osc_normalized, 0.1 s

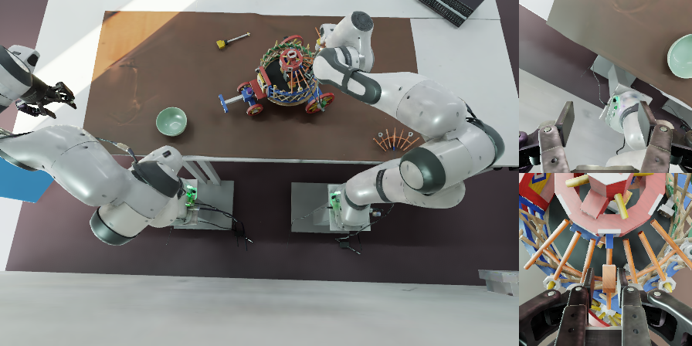R 447 -168 206, 16 27 -95, 82 -57 -2, 26. L 168 651 368, 1 -1 -100, 51 -86 1, 66. Camera -219 11 1142, 25 1 -97, 3 -100 0

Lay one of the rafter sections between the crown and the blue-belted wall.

[-0.014, -0.018, 0.069, 0.000, 0.000, 0.000, 0.42, 0.000, 0.000, 0.000, 0.000, 0.000, 0.000, -0.49]
